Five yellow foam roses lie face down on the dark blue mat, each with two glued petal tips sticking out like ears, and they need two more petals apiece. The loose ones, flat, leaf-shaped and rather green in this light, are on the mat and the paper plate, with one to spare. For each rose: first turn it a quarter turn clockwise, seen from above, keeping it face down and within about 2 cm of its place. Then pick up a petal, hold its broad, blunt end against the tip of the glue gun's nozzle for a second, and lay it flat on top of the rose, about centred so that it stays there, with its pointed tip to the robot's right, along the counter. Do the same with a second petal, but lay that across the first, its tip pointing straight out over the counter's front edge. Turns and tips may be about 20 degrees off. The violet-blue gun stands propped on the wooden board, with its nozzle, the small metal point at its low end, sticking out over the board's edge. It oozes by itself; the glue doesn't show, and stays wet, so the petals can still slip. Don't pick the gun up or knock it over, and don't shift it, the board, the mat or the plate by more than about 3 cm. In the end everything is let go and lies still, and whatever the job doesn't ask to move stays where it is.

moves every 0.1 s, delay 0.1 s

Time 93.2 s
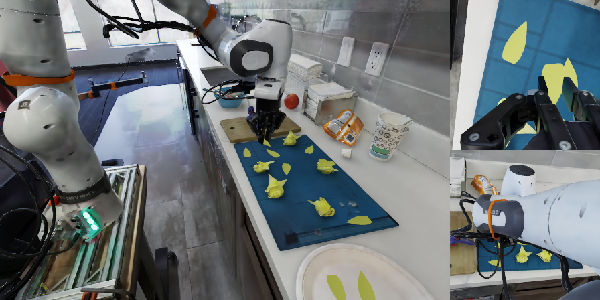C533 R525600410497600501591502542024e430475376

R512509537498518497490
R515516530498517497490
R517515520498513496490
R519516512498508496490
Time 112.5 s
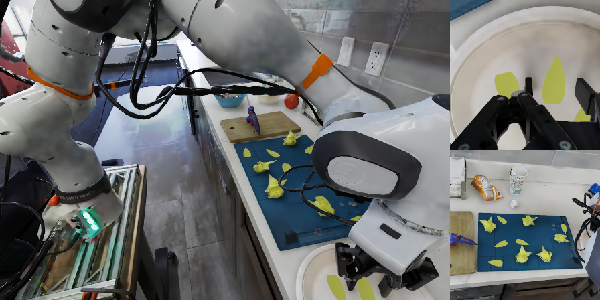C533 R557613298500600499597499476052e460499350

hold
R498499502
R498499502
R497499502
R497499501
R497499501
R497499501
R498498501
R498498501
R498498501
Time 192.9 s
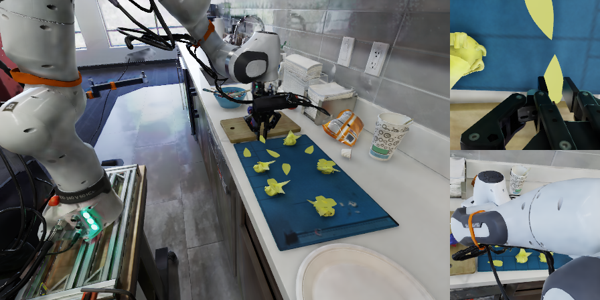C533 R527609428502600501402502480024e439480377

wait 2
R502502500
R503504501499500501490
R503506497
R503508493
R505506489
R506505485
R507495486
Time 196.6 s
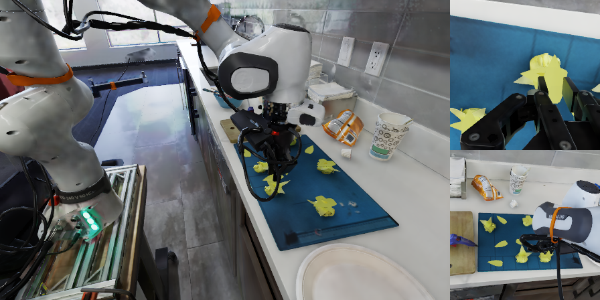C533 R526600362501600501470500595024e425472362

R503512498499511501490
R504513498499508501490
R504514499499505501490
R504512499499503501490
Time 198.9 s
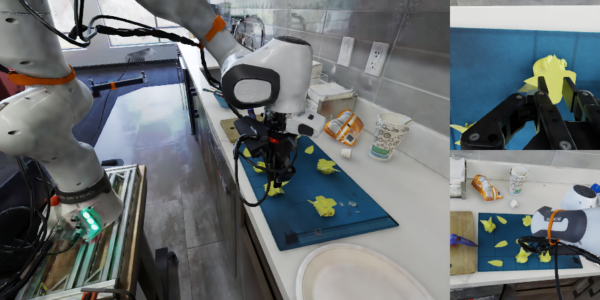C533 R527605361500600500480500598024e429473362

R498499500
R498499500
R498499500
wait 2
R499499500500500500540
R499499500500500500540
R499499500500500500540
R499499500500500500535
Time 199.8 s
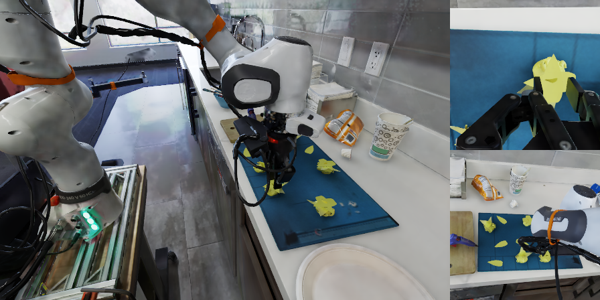C533 R527605361500600500480500598038e429473362

R499499500500500500526
R500500500500500500517
R500500500500500500508
hold
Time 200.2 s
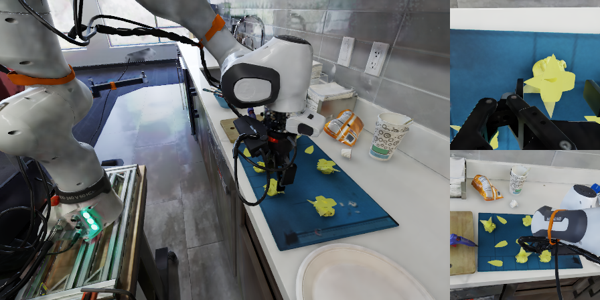C533 R527605361500600500480500598069e428473362

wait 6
R500494500500502500500
R500487500500504500500
R498480507500510499500
R497476515500516499500
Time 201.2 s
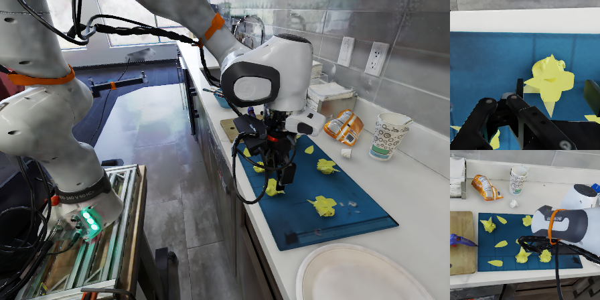C533 R526604361500600500483500598069e428473363

R495480527500520499500
R492487537500521500500
R490495542500522500500
R489500541500522500500
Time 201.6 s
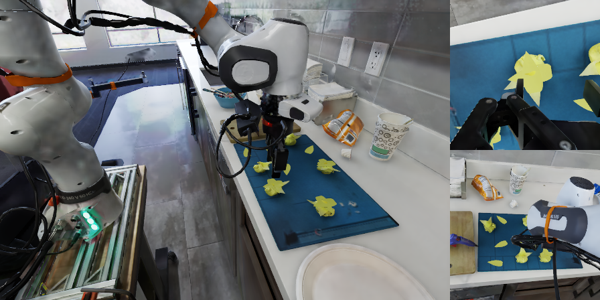C533 R525598368500600500502500600069e424471364

R491502529500516500500
R493502524501515500500
R494502519501515499500
R495502518501515499500
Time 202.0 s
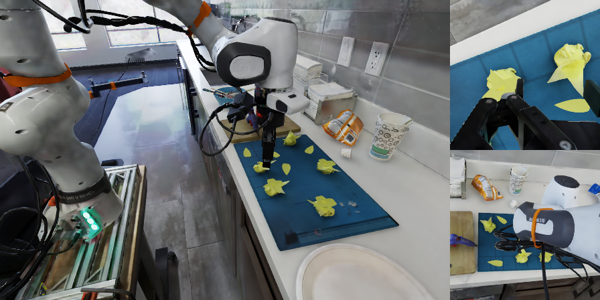C533 R523598378499600499521501598069e422471365

R496502518501514499500
R497502517500513499500
R498502515500512499500
R498502513500511499500
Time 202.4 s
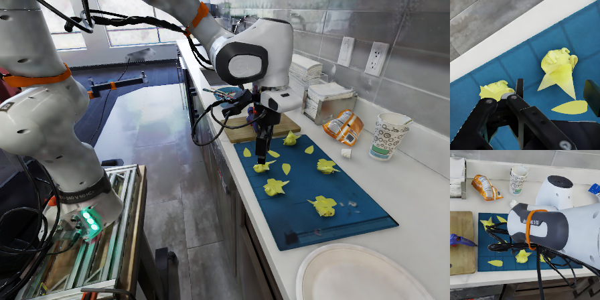C533 R521598382499600499535501594069e422471366

R499502510501508499500
R499504508501511499500
R500507507501514498500
R500507507501513498500
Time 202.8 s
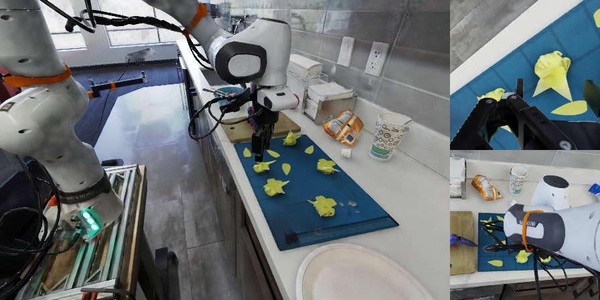C533 R521599384499600499545501589069e422471367

R501506507501508498500
R502505506501504498500
R503504505
R504504504
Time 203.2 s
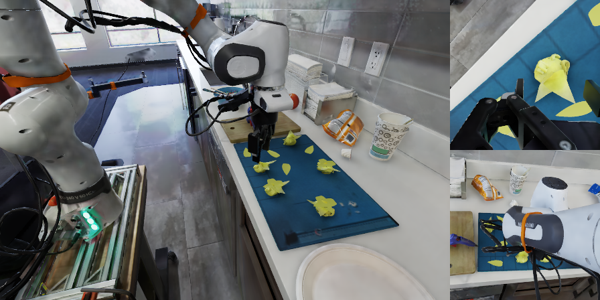C533 R520600385498600499552501585069e422471367

R504504504
R503503504
R502503503
R502502502
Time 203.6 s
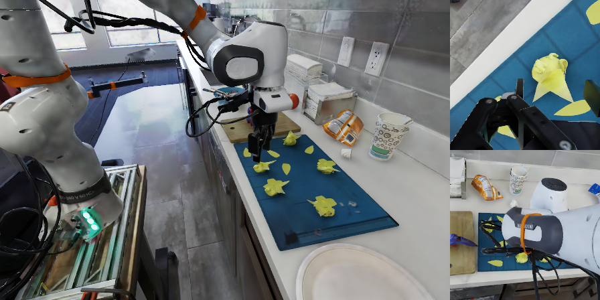C533 R520600386500600500553500585069e422471367

R501502501
R501502501
hold
hold
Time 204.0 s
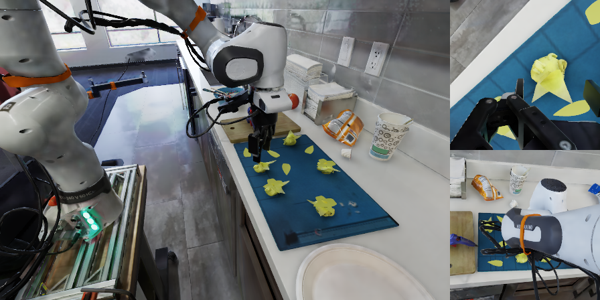C533 R521600386501600500553500585069e422471367

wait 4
R501505501
R501511501
R501518501
R500521500
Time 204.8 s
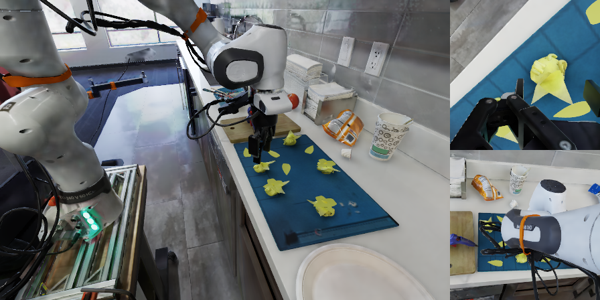C533 R521602386501600500553500585069e423471367

R499520500
R499518500
R498514500
R498512500
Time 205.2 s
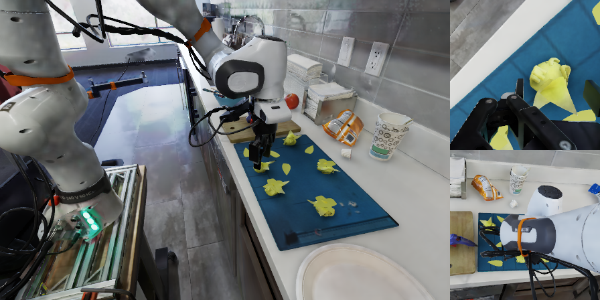C533 R521608386500600500553500585069e427473368

R498509499
R498509499
R498509499
R497508499
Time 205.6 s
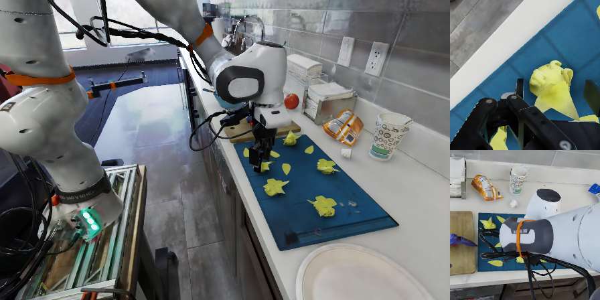C533 R521610386500600500553500585069e429474368

R497505499
R497503499
R498501499
R498500499
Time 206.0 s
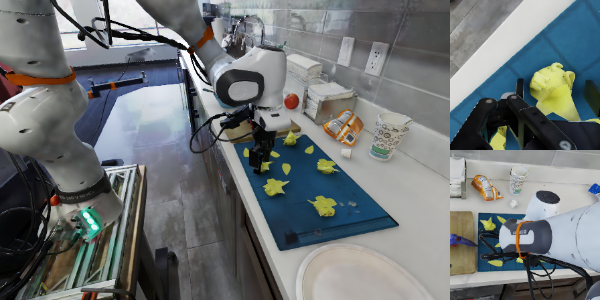C533 R521612386500600500553500585069e430474368

R498500499
R498500499
R498500499
R498500499
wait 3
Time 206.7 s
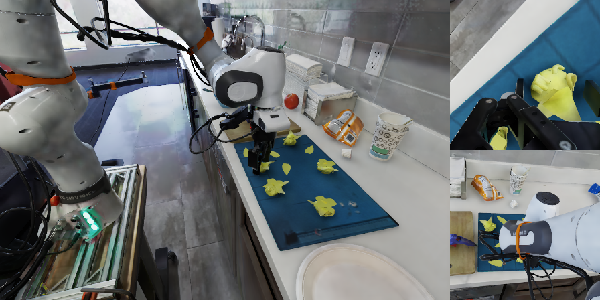C533 R521612386500600500553500585069e430474368

hold
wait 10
R500500500500500500460
R500500500500500500460
R500500500500500500460
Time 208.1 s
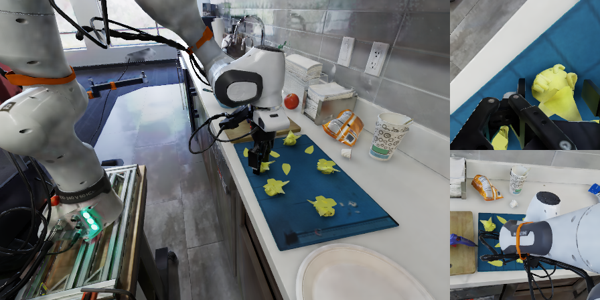C533 R521612386500600500553500585061e430474368

R500500500500500500460
R500500500500500500460
R500500500500500500462
R500500500500500500462
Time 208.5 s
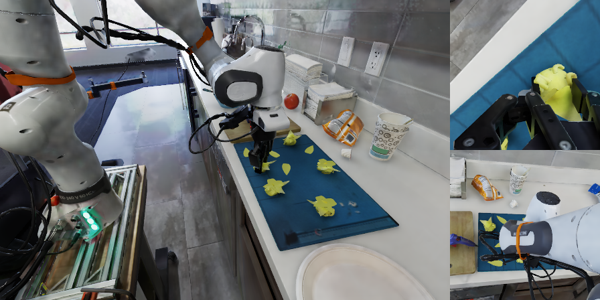C533 R521612386500600500553500585039e430474368

R500500500500500500462
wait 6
R500498500
R500497500
R500497500500513500490
R500497500500525501490
R499498500500545501490
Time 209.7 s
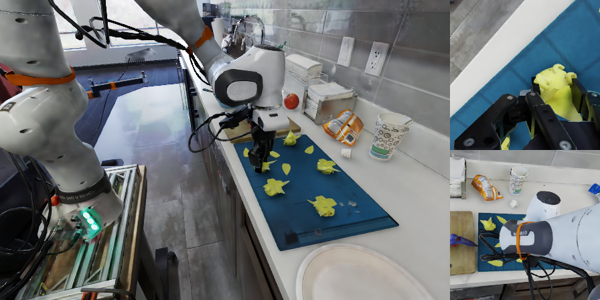C533 R521612386501600500558499581038e430474368

R499499501500560501490
R498499501500570501490
R498499502500574501490
R498499501501575501490
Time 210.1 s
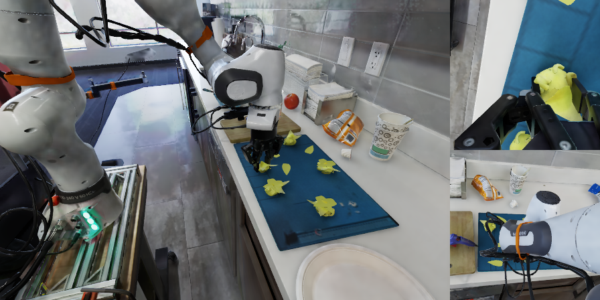C533 R521611386501600500593499536038e429474369

R498499501501574501490
R498499500501562501490
R497499501500551502490
R499501502500532502490
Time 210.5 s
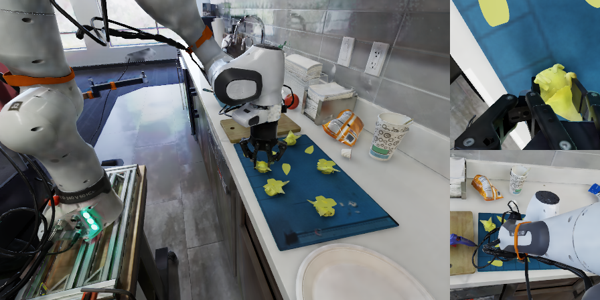C533 R521611386502600499594498466038e429474370

R500502503500518502490
R500502503500508502490
R500502502500504502490
R500502501
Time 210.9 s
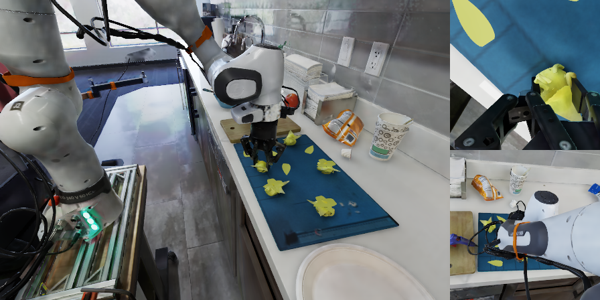C533 R521611387502600499585498448038e429474370

R500502501
R500502501
R500502501
R501502501
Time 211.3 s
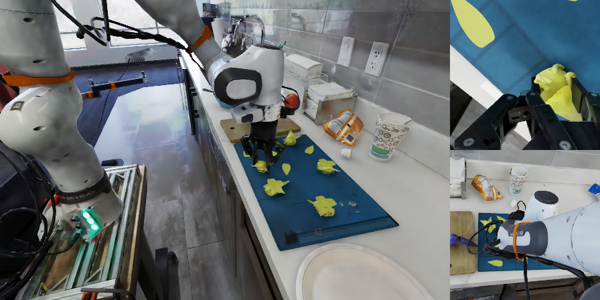C533 R521611387501600499585499447038e429474370

R502502501
R503502501
R503502501
R503502500
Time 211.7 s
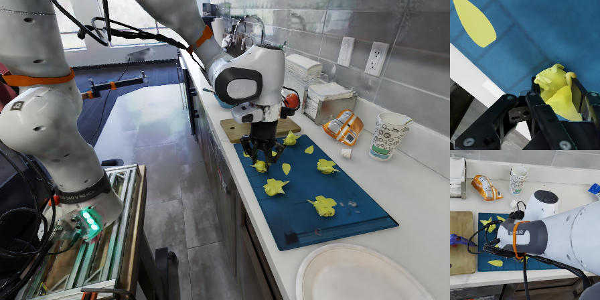C533 R521612387500600499585500447038e429474370

R502501500
hold
hold
hold
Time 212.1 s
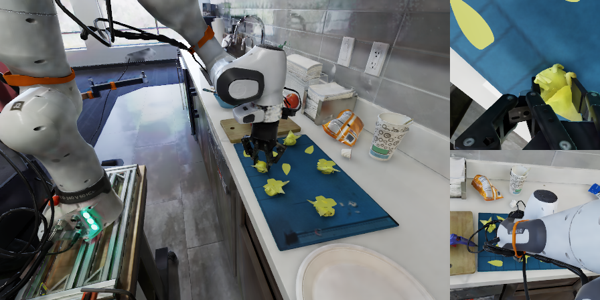C533 R521612387500600499585500447038e430474371

hold
hold
R499500500501500500523
R499500500501500500523
R499500500500499500523
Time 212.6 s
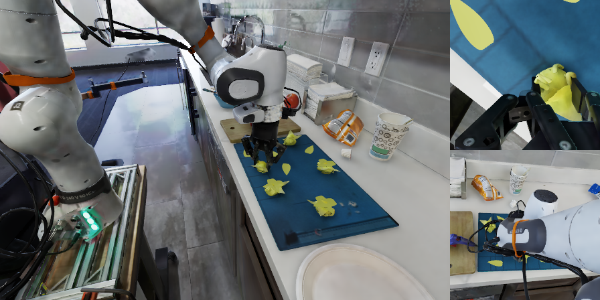C533 R522612387500600500584500446041e430474371

R499500499500499500516
R499500499500499500507
hold
hold
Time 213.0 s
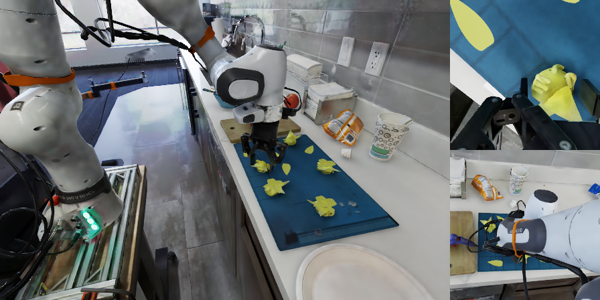C533 R522612388500600500584500446061e430474371

hold
hold
hold
hold
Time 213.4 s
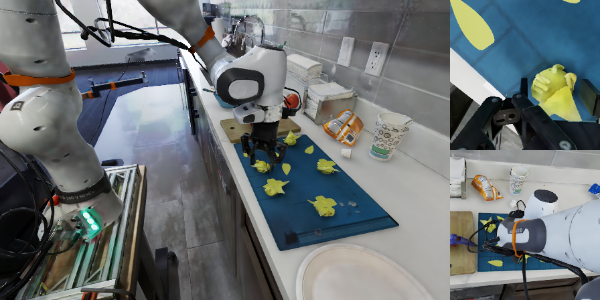C533 R522612388500600500585500447061e430474371

hold
R499493499
R500486499
R500474499
R501463500
R510458500500495499500
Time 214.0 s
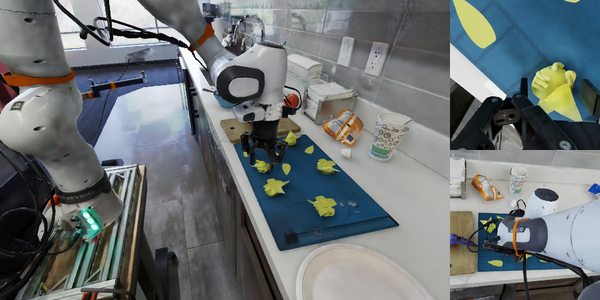C533 R521610388499600500585501447061e429474370

R518459500500489499500
R528470499499485499500
R534481499499483500500
R539494499499483500500
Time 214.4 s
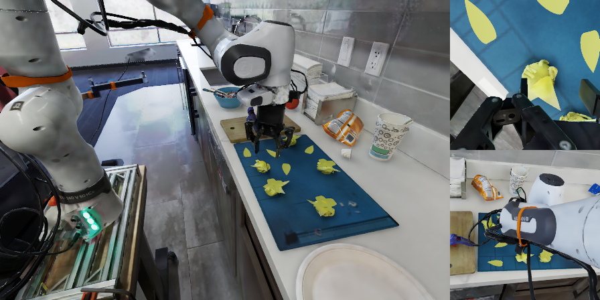C533 R526599388500600501590500456061e426472369

R542504500499483501500
R541517501499484501500
R537525503499486501500
R528523504500490501500
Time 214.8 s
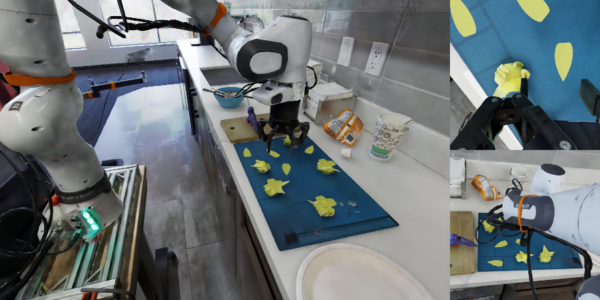C533 R535599387501600500596499472061e432475370

R520523505500494501500
R515521506
R512519506
R511513506
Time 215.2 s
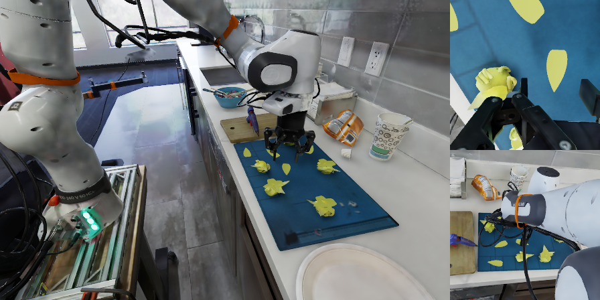C533 R539606387498600499598502479061e439479372

R510511505
R510510505
R509510505
R509511505
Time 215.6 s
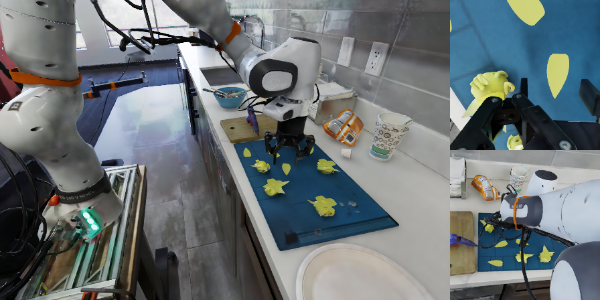C533 R539609387498600498598502479061e441481373

R508511505
R508512505
R508509505
R508506505
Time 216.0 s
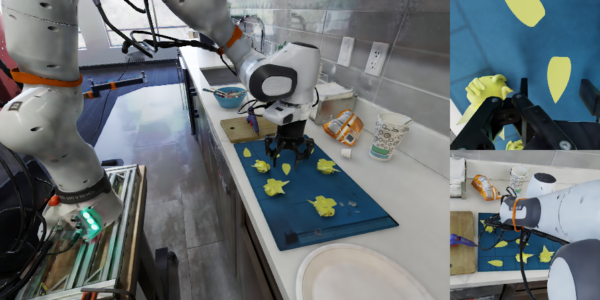C533 R539612387498600498598502479061e442482373

R508503505
R508502505502500497500
R507501504
R504501502
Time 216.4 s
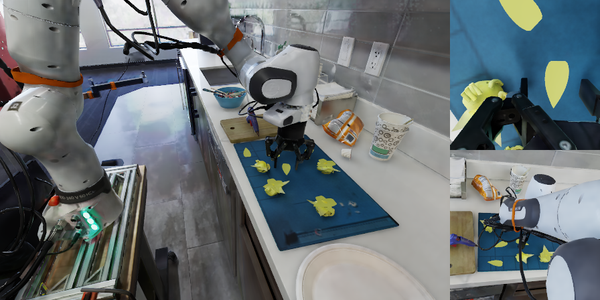C533 R541613388499600499598501479061e443482373

R502501501
hold
hold
hold
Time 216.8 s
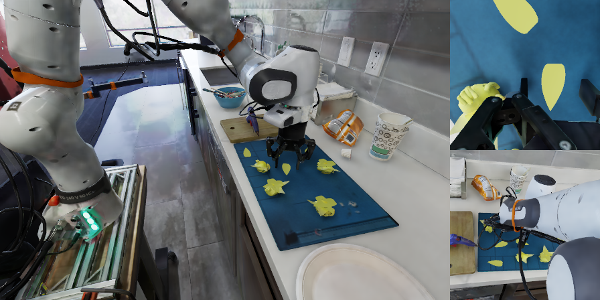C533 R541613388500600500598500479061e443482373

hold
R500500500500500500460
R500500500500500500460
R500500500500500500460
R500500500500500500460
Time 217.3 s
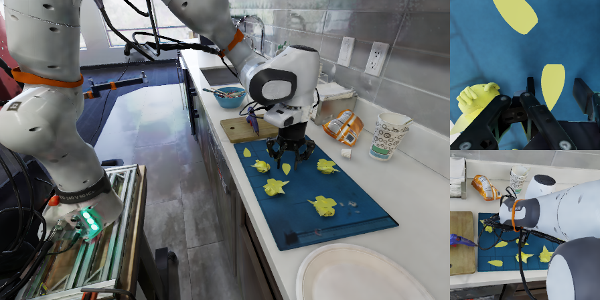C533 R541613388500600500598500479043e443482373

R500500500500500500462
R500500500500500500472
R500493500500500500476
R500485500500500500476
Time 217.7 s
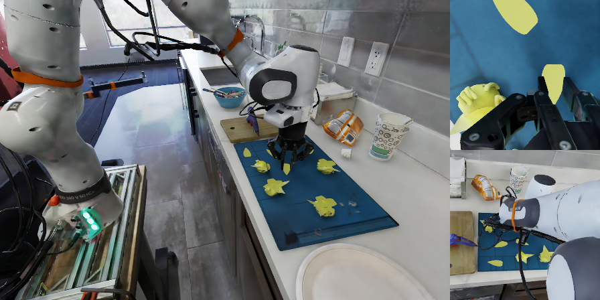C533 R541613388500600500598500479024e443482373

R499474501500500501476
R496464501
R488460510499496502490
R482460519499492502490
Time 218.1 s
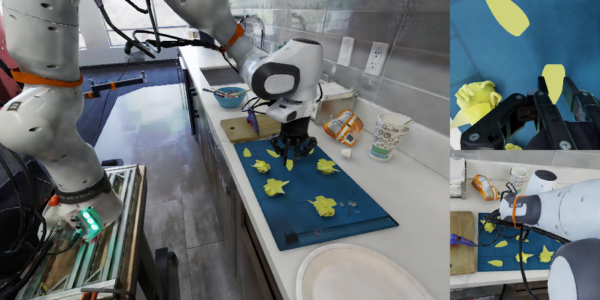C533 R544608389501600501598499480024e442481373

R475469530499489502490
R471478535498487502490
R469487536497487502490
R467493534497487502490
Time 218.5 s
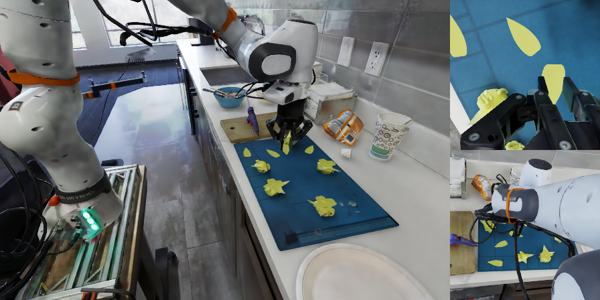C533 R541600399501600503599499490024e437479374

R467496532496486501490
R468496530496486501490
R469498530496486500490
R471500530496486500490
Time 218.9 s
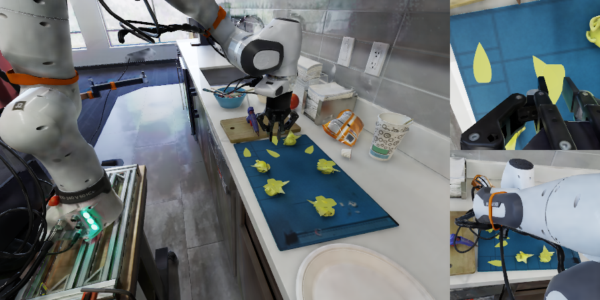C533 R534600413500600503600500503024e435478376

R474509525496487500490
R479515518497488499490
R485514508497491499490
R491518500497494498490
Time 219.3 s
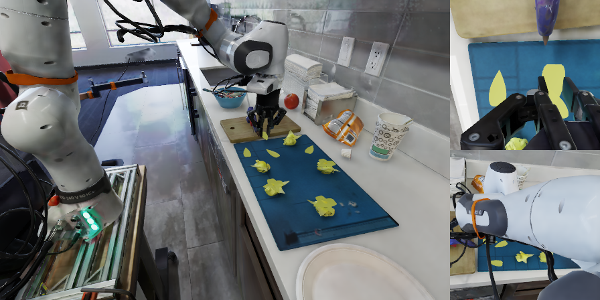C533 R527602423499600503599501515024e434478379

R495519496497497498490
R497519496497498498490
R497515496497498499490
R497512498497498499490
